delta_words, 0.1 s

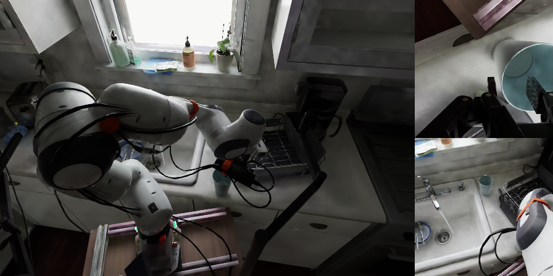R 98 756 513, -11 99 6, -87 -13 48, 39. Camera 1094, 0 72 70, 100 0 0

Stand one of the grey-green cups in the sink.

R right 4 down 29 away 1 tipaway 0 close 1
